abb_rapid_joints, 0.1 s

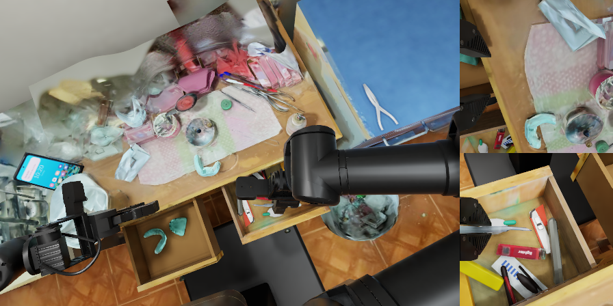R joints 100 -95 -69 -147 -65 63 11, 155 -242 -16, -18 22 -96, 91 -35 -25, 10. L joints 69 109 49 -140 141 20 39, 279 93 79, 9 -43 -90, -23 -89 40, 52. Camera 178 -237 769, 22 9 -97, -36 -92 -16
T_ROB_R: MoveAbsJ [100.5,-95.0,-69.5,-146.6,-65.5,62.8,11.0], vmax, fine, tool0;
T_ROB_R: g_MoveTo 10.2;
T_ROB_L: MoveAbsJ [69.4,109.4,48.5,-140.4,140.8,20.5,38.8], vmax, fine, tool0;
T_ROB_L: g_MoveTo 52.5;

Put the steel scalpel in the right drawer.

T_ROB_R: MoveAbsJ [101.5,-96.4,-68.6,-145.0,-64.2,61.2,10.6], vmax, fine, tool0;
T_ROB_R: g_MoveTo 0.0;
T_ROB_L: g_MoveTo 51.7;
